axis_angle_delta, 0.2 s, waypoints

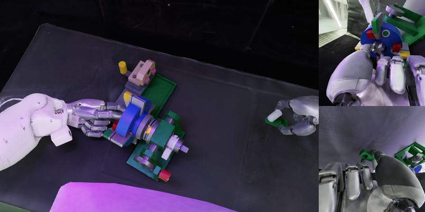R 527 -276 58, -13 24 -96, -99 -2 13, 23, tips -43 -78 198, -41 -110 199, -21 -75 99, -2 -79 92, 15 -87 82. L 421 165 101, -15 -97 18, 44 -23 -87, 39, tips -49 73 199, -48 124 200, -20 75 102, 0 77 96, 19 83 84. Camera 187 3 796, 38 9 -92, 24 -97 0

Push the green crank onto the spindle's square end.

right position: -0.5 0.7 0.2; rotation: 0.56 0.46 -0.69 4.3; gripper: 0.0; thumb: 0.0 0.0 0.0; index: 0.0 0.0 0.0; little: 0.0 0.0 0.0
left position: 0.0 0.0 0.0; gripper: 0.0; thumb: 0.0 -0.1 0.0; index: 0.0 0.0 0.0; middle: 0.0 0.0 0.0; ring: 0.0 0.0 0.0
